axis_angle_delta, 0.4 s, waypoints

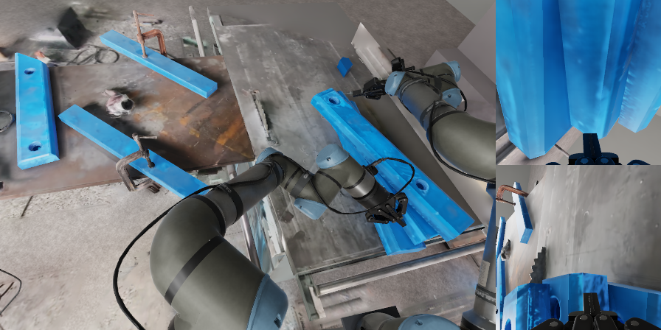R 798 -605 105, 33 78 -53, 11 -59 -80, 0. L 278 -521 103, -49 -73 -48, 12 -60 79, 0. Camera 94 30 799, 52 -18 -84, -19 -98 9

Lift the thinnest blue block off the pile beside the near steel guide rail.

right position: 0.3 -0.1 -2.4; rotation: -0.97 -0.04 -0.22 2.2; gripper: 0.0
left position: 0.0 0.1 -2.2; rotation: 0.99 0.12 0.03 1.6; gripper: 0.0
